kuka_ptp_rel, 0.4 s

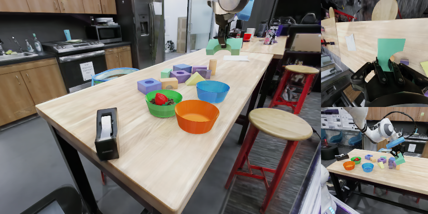R joints -5 8 -23 -119 -36 143 -18, 544 -354 160, 9 -52 -85, -27 81 -53, 36. Camera 153 425 266, 65 -58 -49, -68 -74 -1

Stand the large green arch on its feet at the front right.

PTP_REL {A1 2.15, A2 1.68, A3 -3.97, A4 -1.31, A5 -28.75, A6 -1.28, A7 27.15}
GRIP(0.1)
